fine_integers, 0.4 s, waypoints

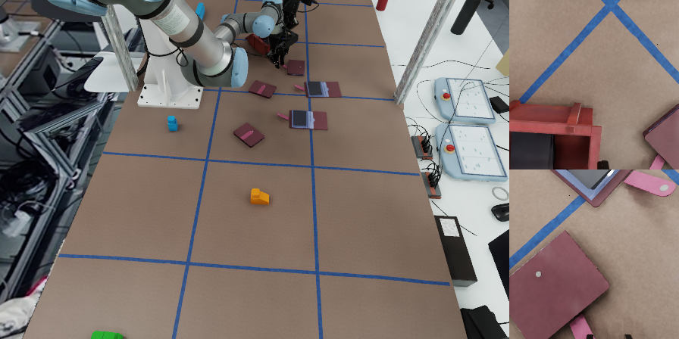R 464 161 33, 17 -1 -99, -68 -72 -11, 31. L 476 287 108, -14 -14 -98, 67 -74 1, 0. Camera 407 -1153 1001, -2 59 -81, 100 6 1
46377,16123,3287,-28521,11461,-2501,3093,47613,28738,10827,28397,10998,-2852,38

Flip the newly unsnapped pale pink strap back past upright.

46184,16138,3118,-28368,11731,-2600,3140,47176,28900,10845,28442,10981,-2794,0
